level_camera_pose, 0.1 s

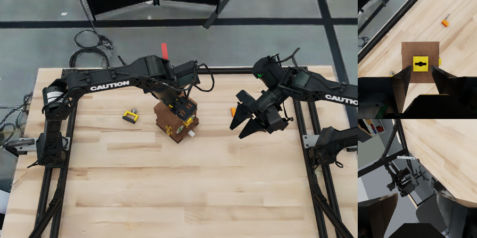R 164 799 331, -71 39 -58, 54 83 -11, 58. L -28 847 448, 17 97 19, 73 1 -69, 42. Camera 1022, -1 91 42, 100 1 0
R541700333429539442554583489058 L493712362517597519573501431042

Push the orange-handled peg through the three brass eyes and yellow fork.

R542699333428539443555582487058 L493710362517597519573500431042
